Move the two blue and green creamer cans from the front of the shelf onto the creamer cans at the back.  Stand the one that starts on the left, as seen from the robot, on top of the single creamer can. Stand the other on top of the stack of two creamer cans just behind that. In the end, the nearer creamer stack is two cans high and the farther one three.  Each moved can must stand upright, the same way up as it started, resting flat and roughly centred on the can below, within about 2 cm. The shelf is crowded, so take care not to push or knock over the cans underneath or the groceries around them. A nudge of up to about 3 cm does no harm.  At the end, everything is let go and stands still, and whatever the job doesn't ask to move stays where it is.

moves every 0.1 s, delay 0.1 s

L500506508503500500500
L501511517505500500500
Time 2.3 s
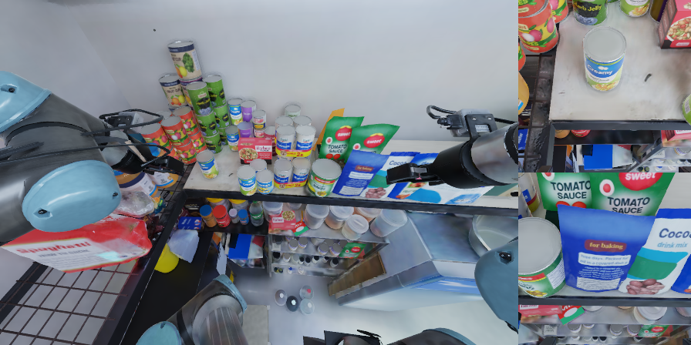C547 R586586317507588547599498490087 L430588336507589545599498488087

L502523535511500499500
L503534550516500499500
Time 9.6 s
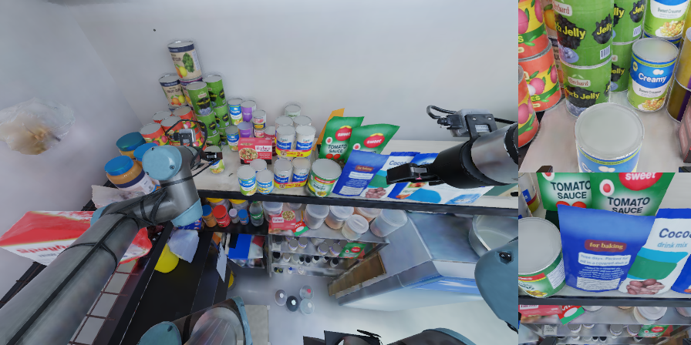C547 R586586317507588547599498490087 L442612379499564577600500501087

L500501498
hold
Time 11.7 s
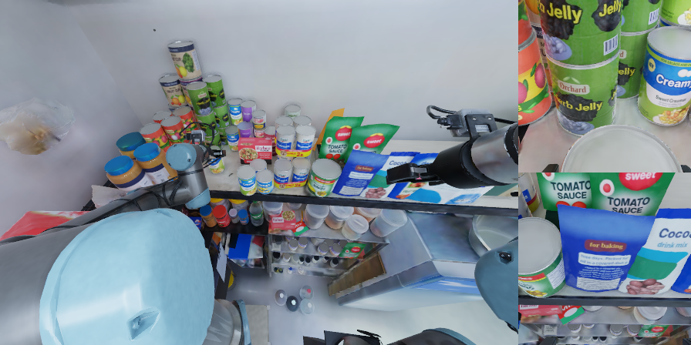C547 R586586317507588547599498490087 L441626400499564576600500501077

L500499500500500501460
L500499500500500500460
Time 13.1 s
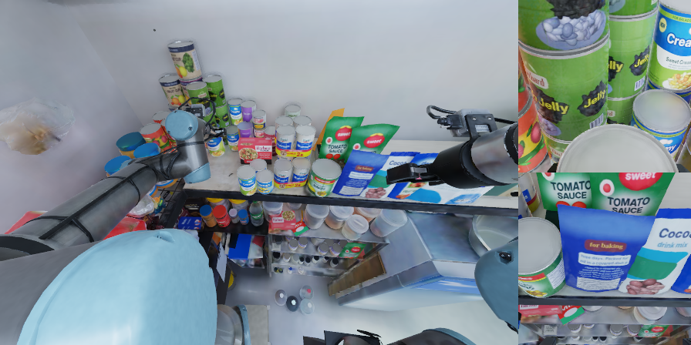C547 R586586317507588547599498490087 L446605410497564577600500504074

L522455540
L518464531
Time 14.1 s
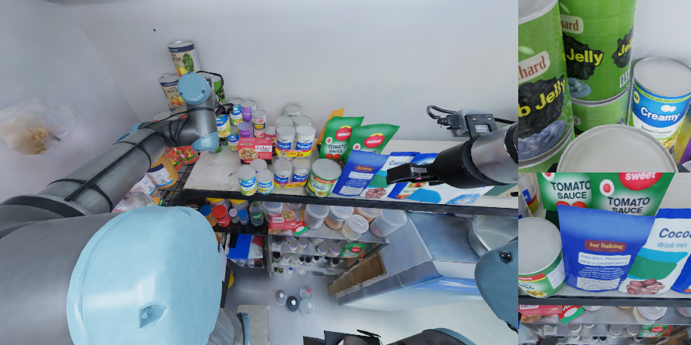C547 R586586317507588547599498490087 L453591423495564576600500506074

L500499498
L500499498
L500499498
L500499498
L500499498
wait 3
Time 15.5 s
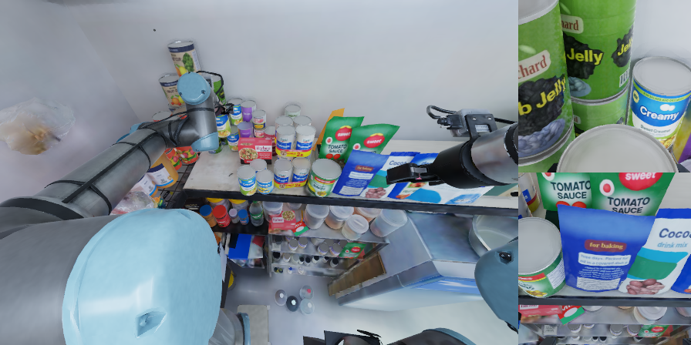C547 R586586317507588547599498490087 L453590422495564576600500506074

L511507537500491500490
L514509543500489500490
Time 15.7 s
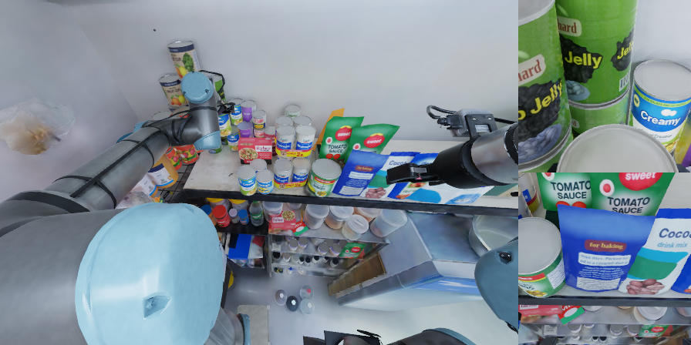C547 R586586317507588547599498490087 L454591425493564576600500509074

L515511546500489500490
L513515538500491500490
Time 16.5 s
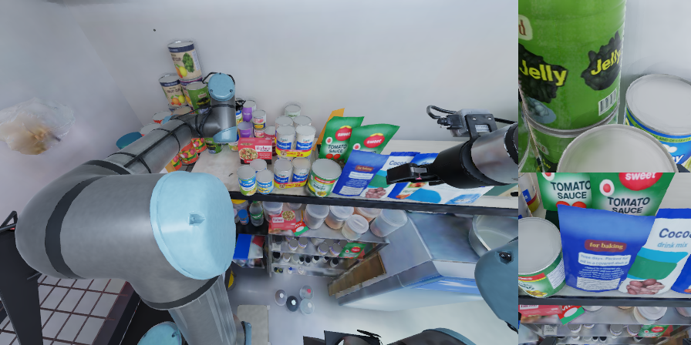C547 R586586317507588547599498490087 L458597438484564575598500521074

L501505501500500500514
L501504501500500500514
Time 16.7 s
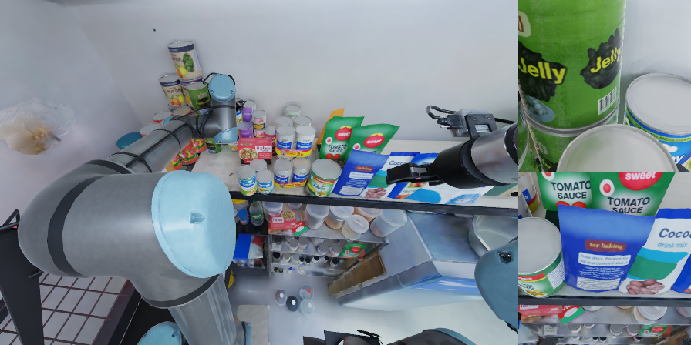C547 R586586317507588547599498490087 L458597438484564575598500521074

L500503501500500500514
L500502500499500500514
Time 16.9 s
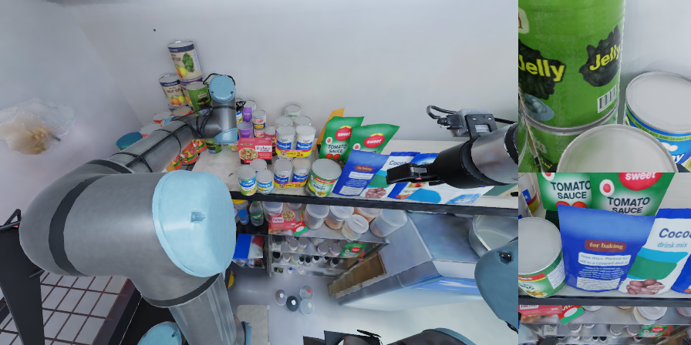C547 R586586317507588547599498490087 L458598439484564576598500521079

L500503500
L500503500
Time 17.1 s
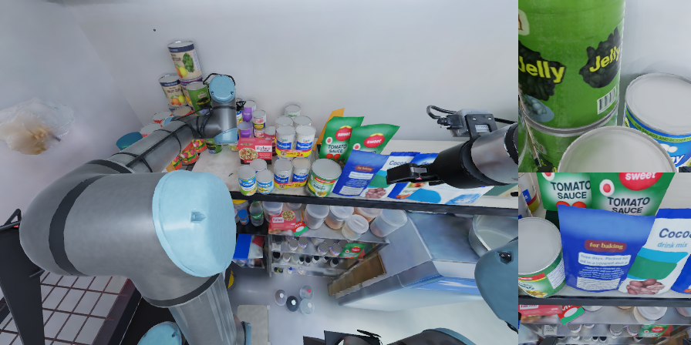C547 R586586317507588547599498490087 L458597439484563576598500521087

L500502500
hold
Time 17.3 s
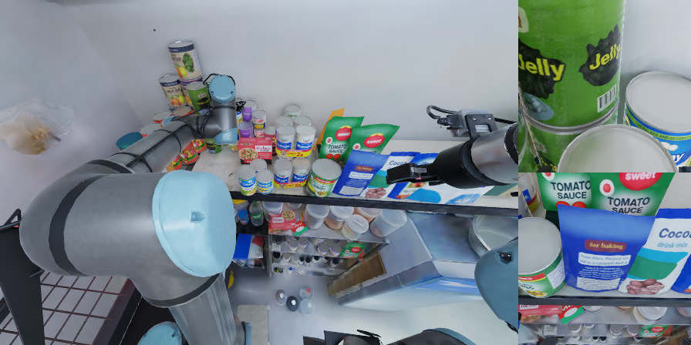C547 R586586317507588547599498490087 L458598439484564575598500521087

hold
hold
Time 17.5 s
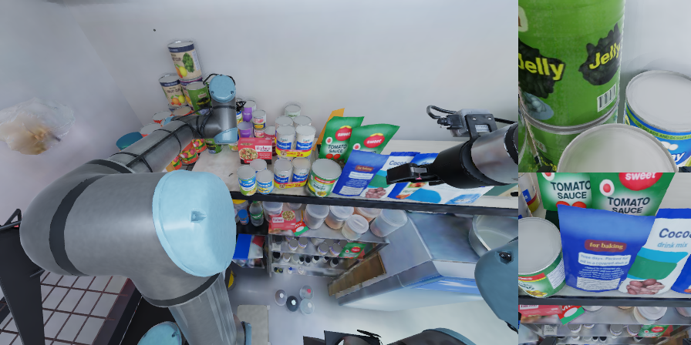C547 R586586317507588547599498490087 L458598439484564575598500521087

hold
hold
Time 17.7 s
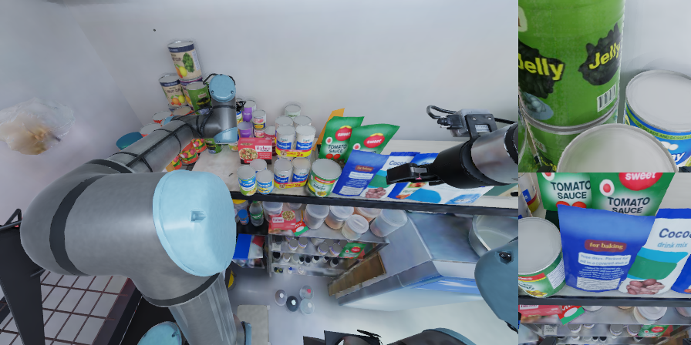C547 R586586317507588547599498490087 L458598439484564575598500521087

hold
L502497492
L503493483
L506486467
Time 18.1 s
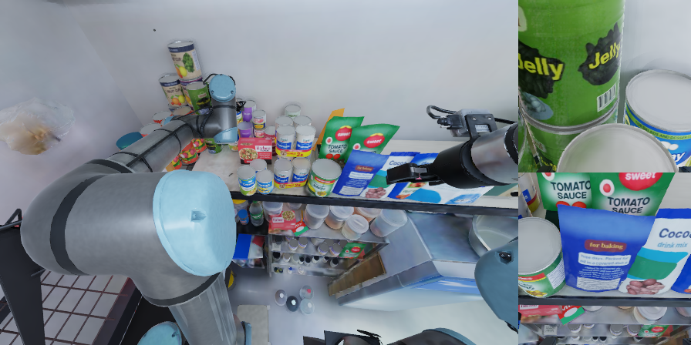C547 R586586317507588547599498490087 L458598438484565575598500521087

L509478453
L514484436502501501500
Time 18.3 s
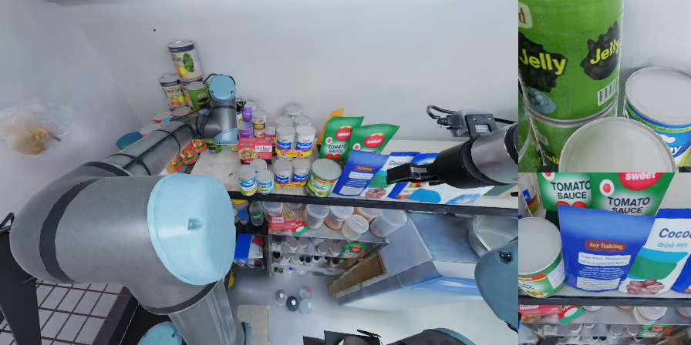C547 R586586317507588547599498490087 L459597435484565575598500521087

L519490423504501501500
L523501412506502501500
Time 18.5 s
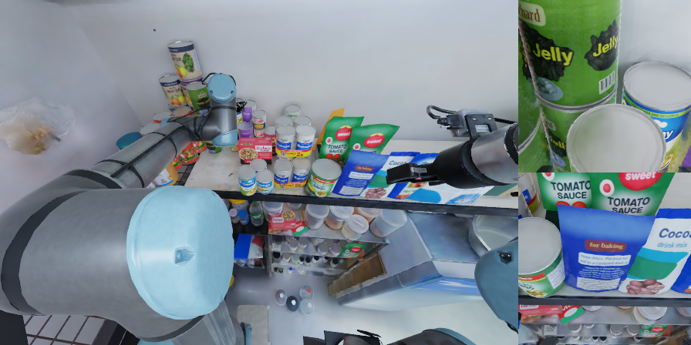C547 R586586317507588547599498490087 L460595429484564575598500520087

L526508405507502501500
L528515402508502501500
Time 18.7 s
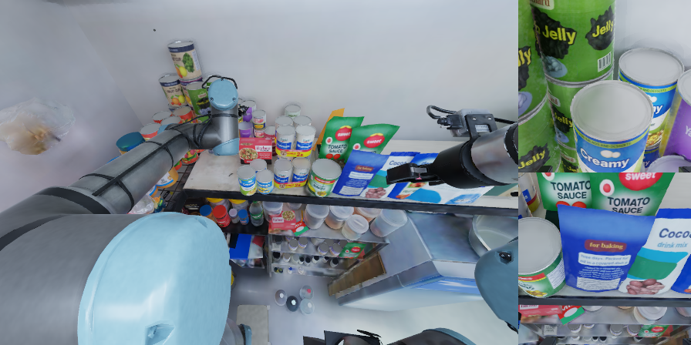C547 R586586317507588547599498490087 L463594419485563576598500520087

L529519400508502502500
L529524399508502502500
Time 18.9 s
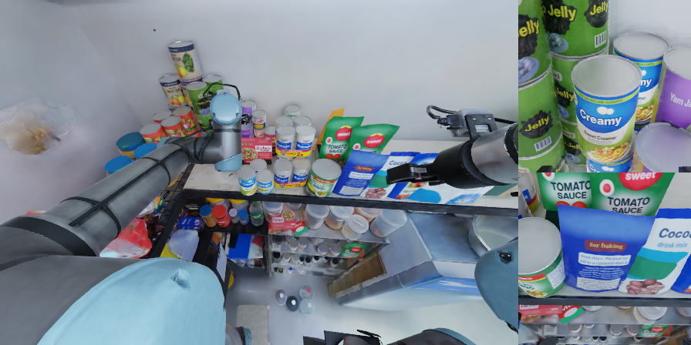C547 R586586317507588547599498490087 L466596407485560578598500519087

L528527399508502502500
L528531400508503501500
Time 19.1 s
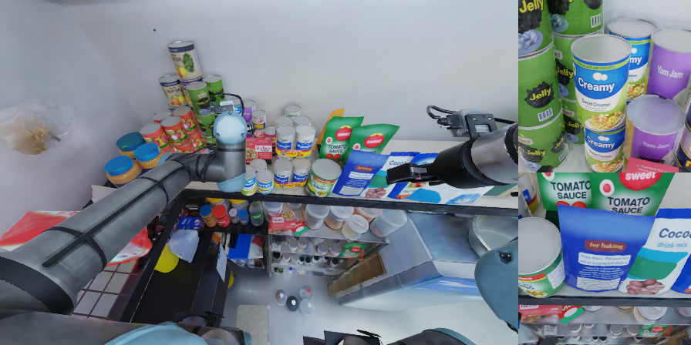C547 R586586317507588547599498490087 L470599395485557581598500518087

L527534401508503501500
L527536403508503501500
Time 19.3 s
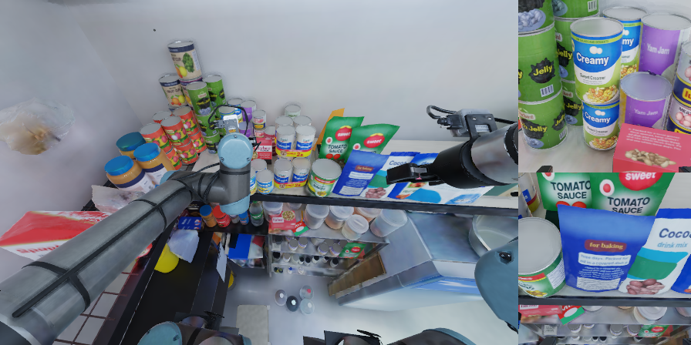C547 R586586317507588547599498490087 L473602383486555582599500517087

L527539404508502501500
L525537411507502501500
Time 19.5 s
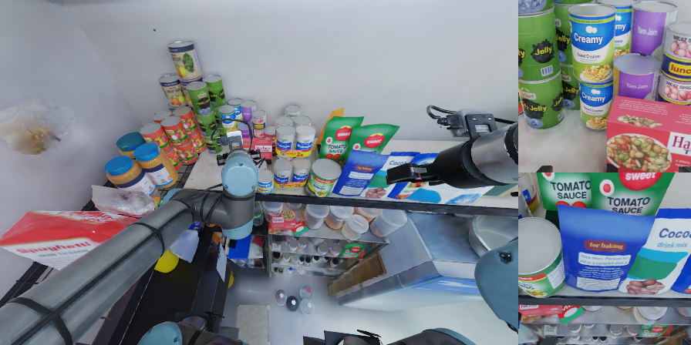C547 R586586317507588547599498490087 L476607372487552584599500516087

L522535417507502501500
L517528433506502501500
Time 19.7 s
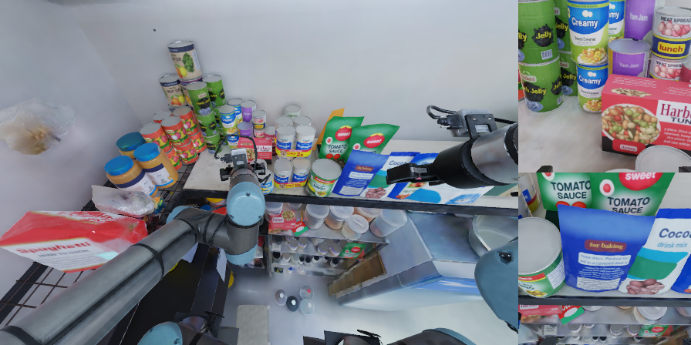C547 R586586317507588547599498490087 L480611361487549586599500515087

L513522447505501501500
L508514464503501500500
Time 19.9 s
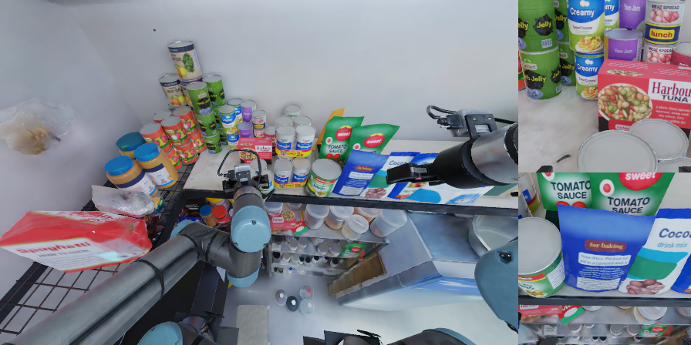C547 R586586317507588547599498490087 L482615352487547587599500514087

L505508478
L503504487
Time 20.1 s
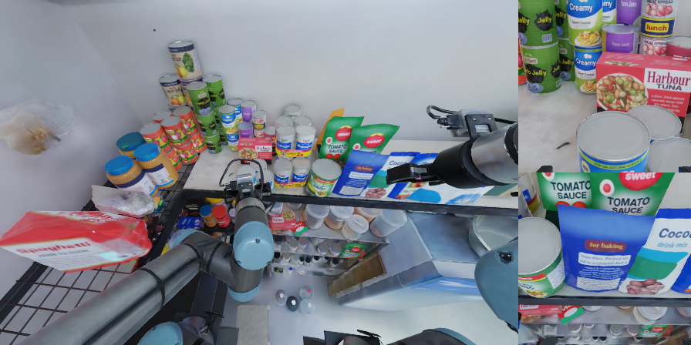C547 R586586317507588547599498490087 L483617347488546588599500514087

L501502493
L500501496
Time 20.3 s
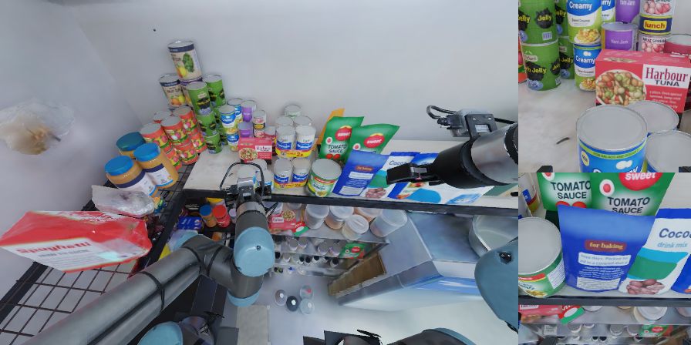C547 R586586317507588547599498490087 L484618346488545588599500513087

L500500498
hold
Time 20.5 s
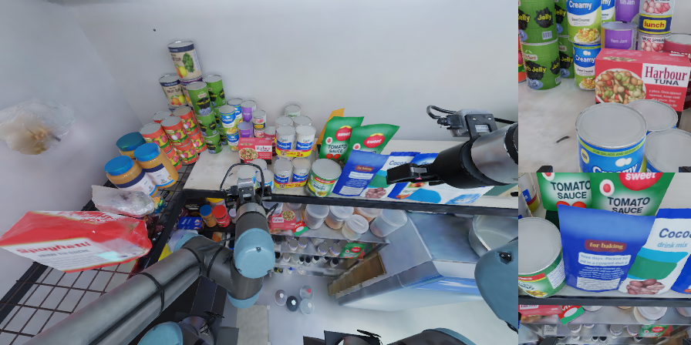C547 R586586317507588547599498490087 L484618345488545588599500513087

hold
L498503508
L496507518
L493512534
L491516547
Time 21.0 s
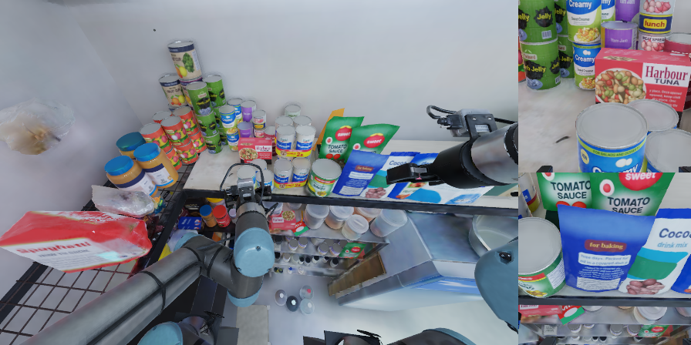C547 R586586317507588547599498490087 L483619347488545588599500513087

L490517550
L490518549
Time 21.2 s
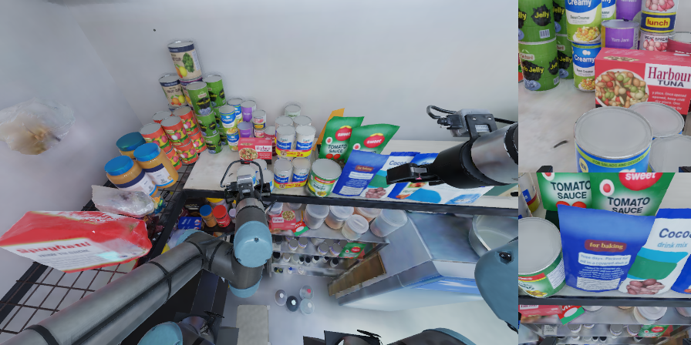C547 R586586317507588547599498490087 L483620352488545588599500513087

L492516543
L493513537
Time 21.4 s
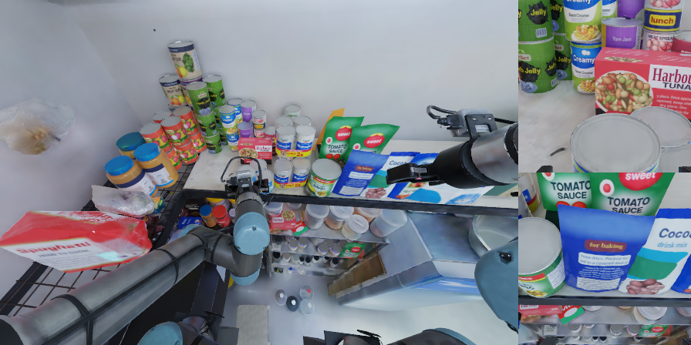C547 R586586317507588547599498490087 L482623358488545588599500513087

L495509526
L497506517
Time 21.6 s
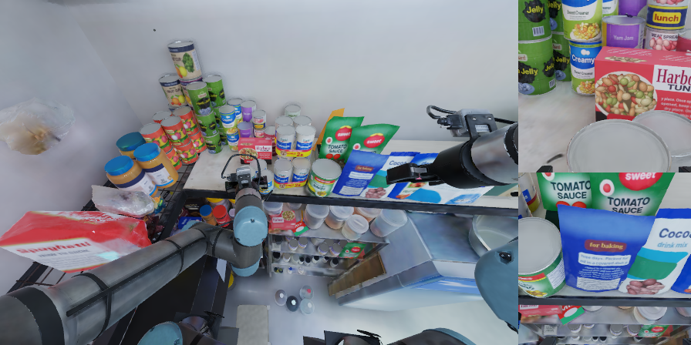C547 R586586317507588547599498490087 L481625363488545588599500513087

L498503510500500500460
L499501506500500500460
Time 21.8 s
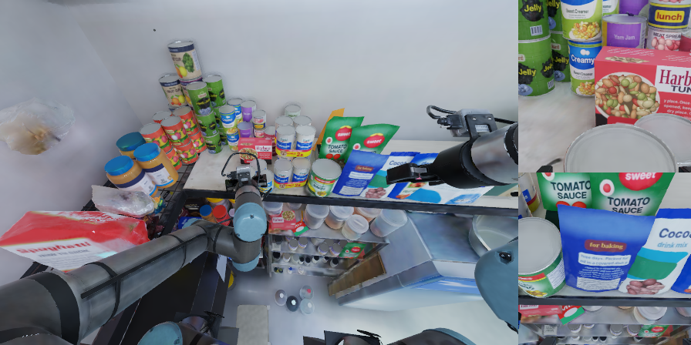C547 R586586317507588547599498490087 L480625365488545588599500513087

L499500503500500500460
hold
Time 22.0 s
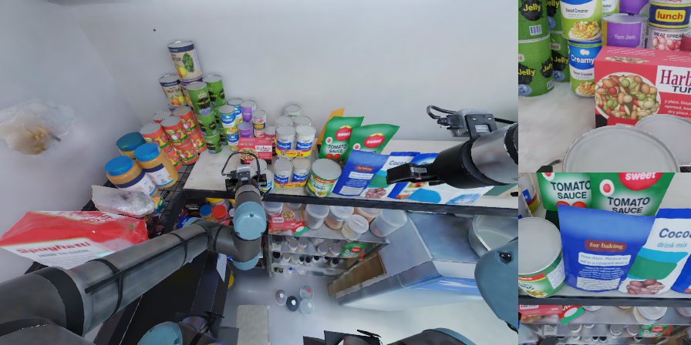C547 R586586317507588547599498490087 L480626365488545588599500513084

L499500501500500500460
L499500501500500500460
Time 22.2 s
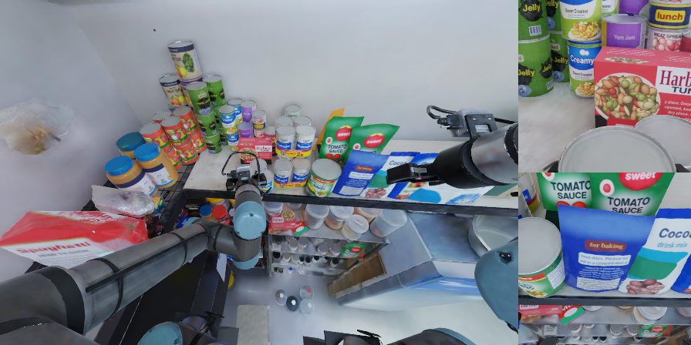C547 R586586317507588547599498490087 L480625366488545588599500513073

L499500500500500500460
L498491500500498500460
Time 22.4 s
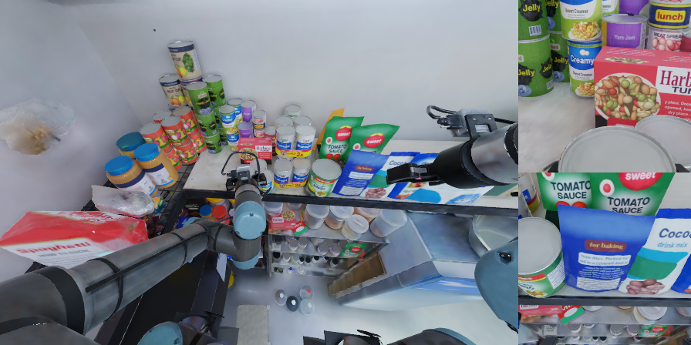C547 R586586317507588547599498490087 L480625366488545588599500513073

L497482499500497500490
L494462498500494500490
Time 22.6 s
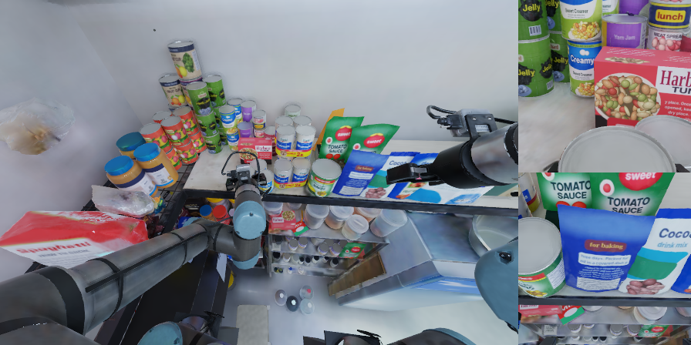C547 R586586317507588547599498490087 L480625366488546588599500514073

L492443497501492500490
L490426505501489500490
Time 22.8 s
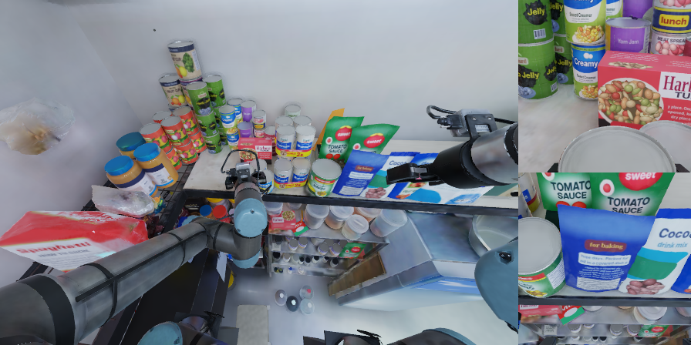C547 R586586317507588547599498490087 L480622366486546588599500516073

L489414513501488500490
L491411530501487500490
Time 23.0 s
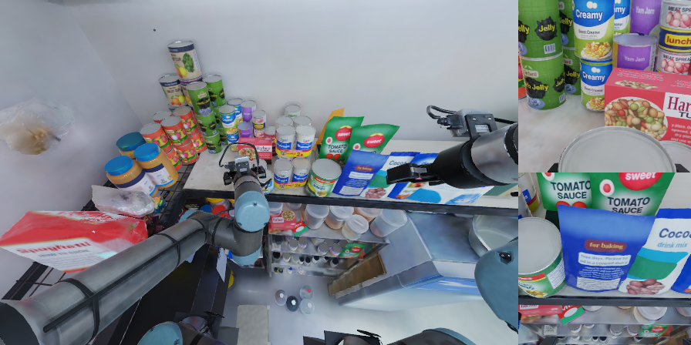C547 R586586317507588547599498490087 L478614366482546587598500520073

L493412545501487500490
L495415557501488500490
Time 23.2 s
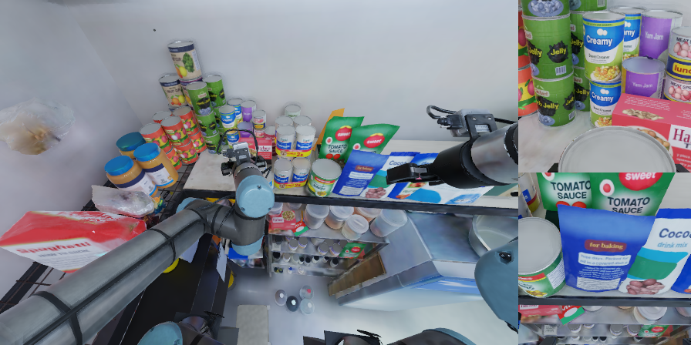C547 R586586317507588547599498490087 L477604369478546586597500525073

L497418565501488500490
L498421571500488500490
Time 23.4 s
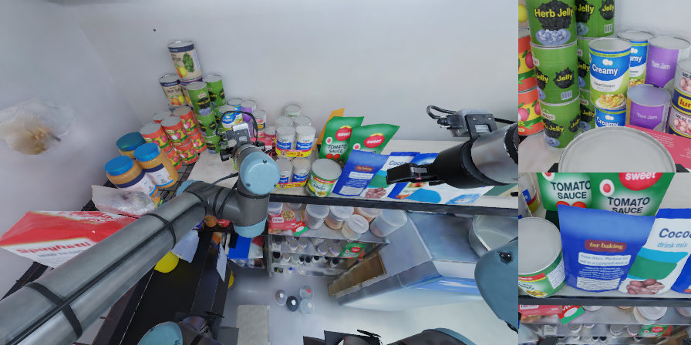C547 R586586317507588547599498490087 L477594376473545585595500530073

L497423573500488500490
L496428578500488500490
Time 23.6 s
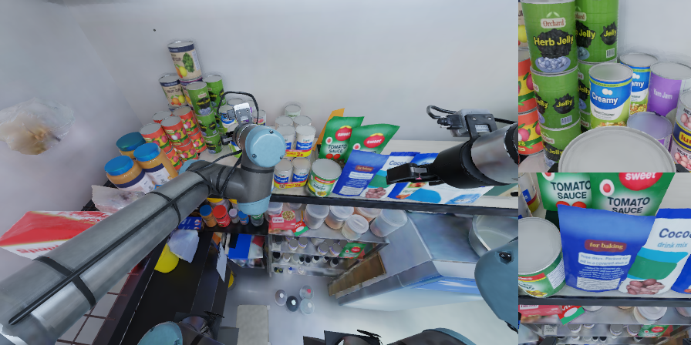C547 R586586317507588547599498490087 L477584384469545584594500534073

L495433582500488500490
L494446589501487500490
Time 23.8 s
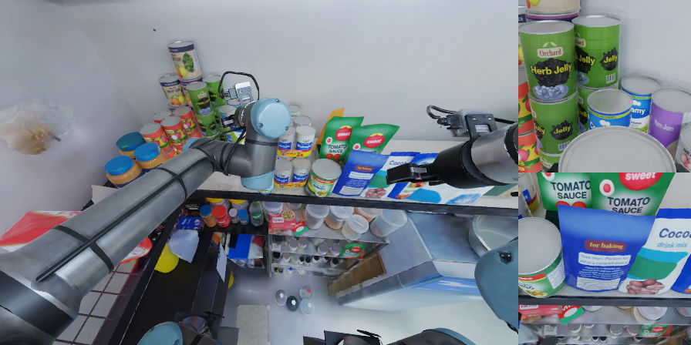C547 R586586317507588547599498490087 L477576393465545582592500539073

L493457594501487500490
L491471598501486500490
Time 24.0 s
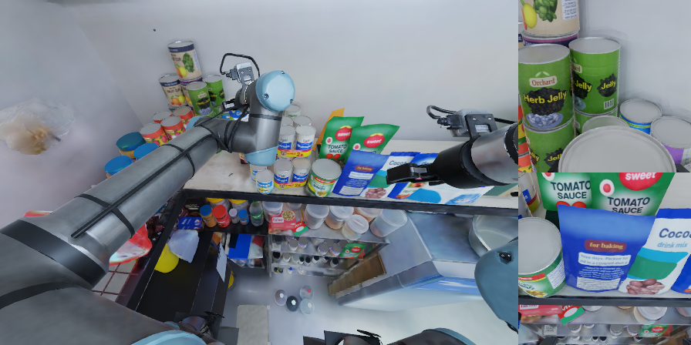C547 R586586317507588547599498490087 L476568404461545580590500544073

L490482601500486500490
L489490595500487500490
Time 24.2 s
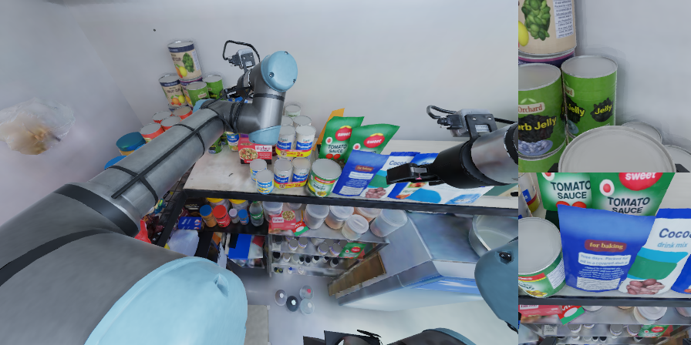C547 R586586317507588547599498490087 L476564415457545578587500549073

L490495589500488500490
L491498572500490500490
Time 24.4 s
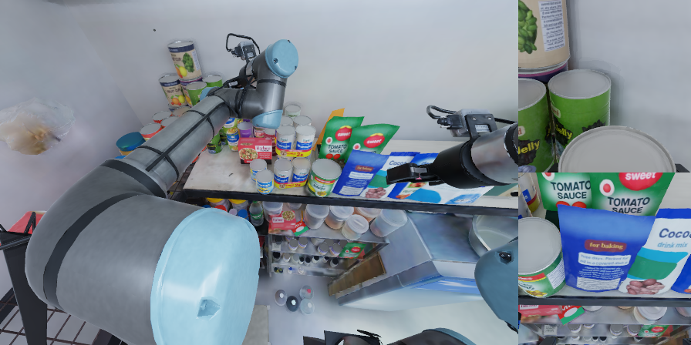C547 R586586317507588547599498490087 L475563427452545575585500553073

L492499557500492500490
L494499537500495500490
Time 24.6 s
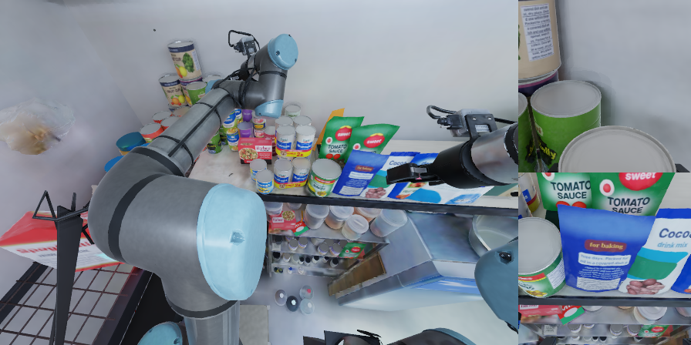C547 R586586317507588547599498490087 L474563437449545573582500557073

L496499522500497500490
L497499512
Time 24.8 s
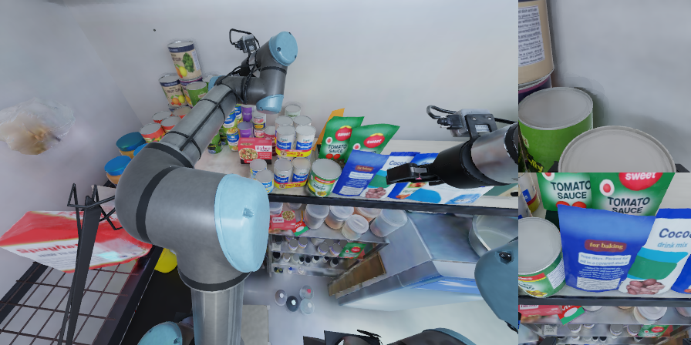C547 R586586317507588547599498490087 L473563442447545572581500559073

L498499506
L499499503
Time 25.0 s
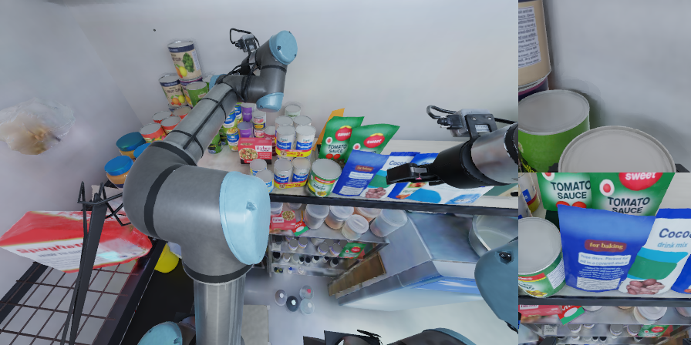C547 R586586317507588547599498490087 L473563444447546571580500560073

hold
hold
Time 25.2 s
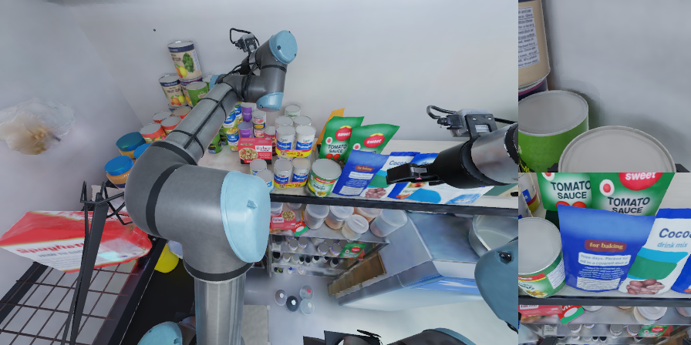C547 R586586317507588547599498490087 L473563444447546571580500560073

hold
hold
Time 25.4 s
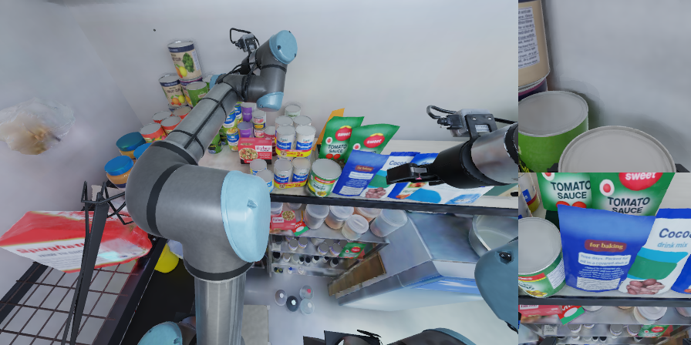C547 R586586317507588547599498490087 L473563444447546571580500560073

hold
L493501507501501500490
L488503514
L480504525500503500490
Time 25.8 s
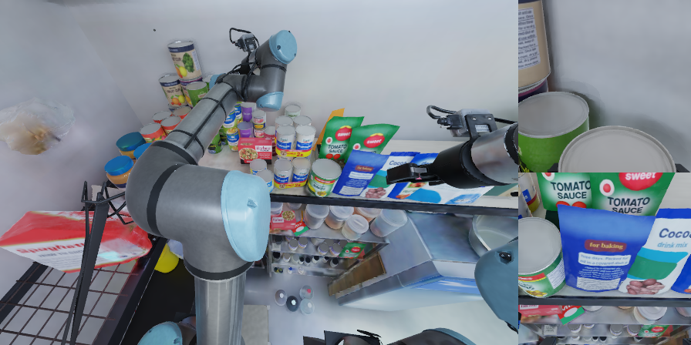C547 R586586317507588547599498490087 L472563445447545572580500560073

L474506534500505500490
L475510533500505500490
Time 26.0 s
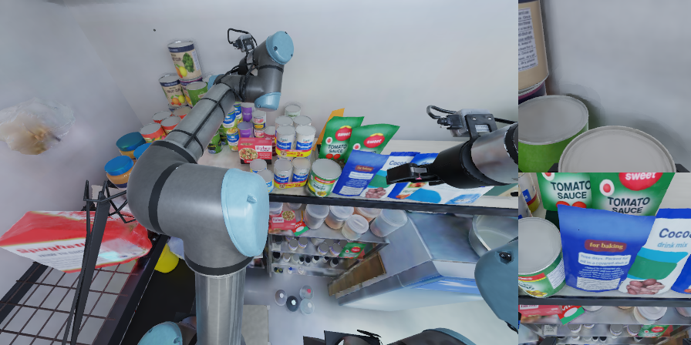C547 R586586317507588547599498490087 L470563447447545572581500559073

L478515530500504500490
L485517521500503500490
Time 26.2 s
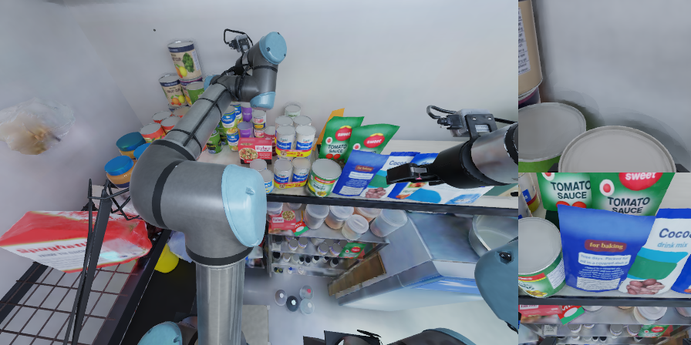C547 R586586317507588547599498490087 L467564452449545573582500557073

L491518513
L495513507
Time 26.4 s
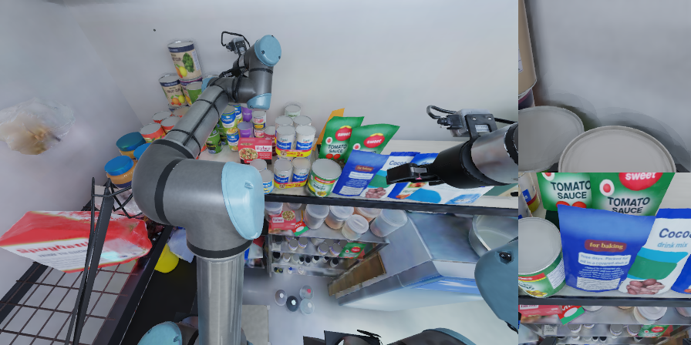C547 R586586317507588547599498490087 L465566455450545574583500556073

L498510503
L499507501500501500514
